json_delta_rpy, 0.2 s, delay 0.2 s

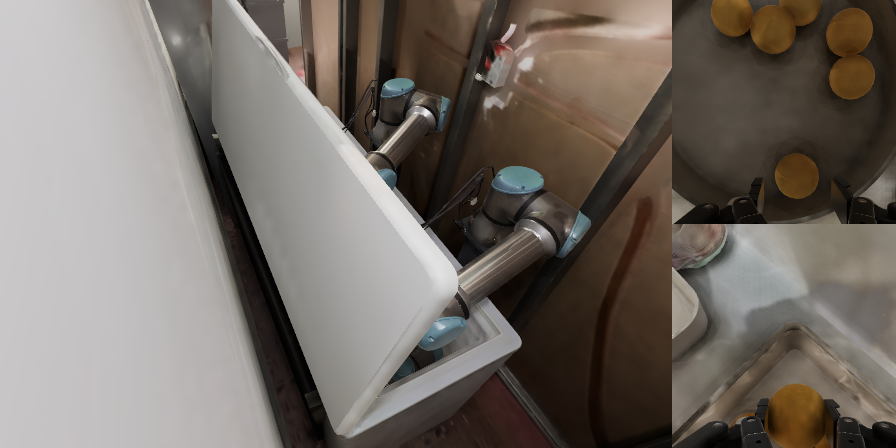R 321 -14 88, -19 -25 -95, -66 74 -6, 46. L 416 452 72, 0 0 -100, -98 -19 0, 58. Camera 769 695 1471, -31 -59 -75, -89 46 0

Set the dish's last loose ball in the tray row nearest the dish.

{"right": {"position": {"x": -1.9, "y": -2.9, "z": -9.7}, "grip": 0.07}, "left": {"position": {"x": -0.3, "y": 0.6, "z": -10.9}, "rotation": {"roll": 0.0, "pitch": -0.2, "yaw": -0.1}, "grip": 0.72}}
